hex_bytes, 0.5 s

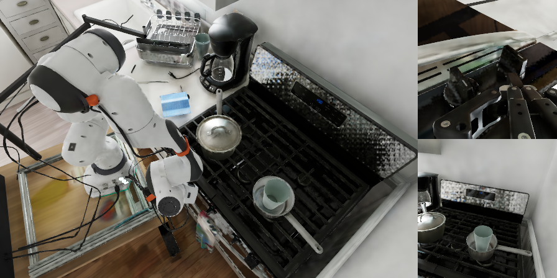R -141 989 439, -6 78 63, -51 -56 65, 0. Camera 976, 0 84 54, 100 0 0

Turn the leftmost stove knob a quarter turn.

8028017FF7F97F97FDFF8
